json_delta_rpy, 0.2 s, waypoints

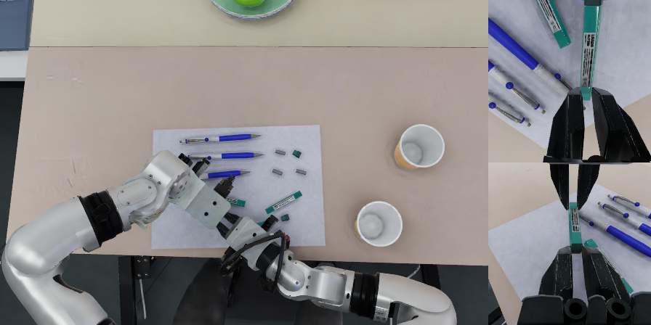R 218 59 38, 56 76 -32, 80 -60 -1, 9. L 262 119 40, 0 2 -100, -81 59 1, 9. Camera 164 -25 864, 18 5 -98, 3 -100 -5

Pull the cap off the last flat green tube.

{"right": {"position": {"x": -3.0, "y": -4.5, "z": 0.7}, "rotation": {"roll": 0.0, "pitch": 0.1, "yaw": -0.1}, "grip": 0.00}, "left": {"position": {"x": 0.3, "y": 0.5, "z": -0.1}, "rotation": {"roll": -0.1, "pitch": 0.0, "yaw": 0.6}, "grip": 0.00}}
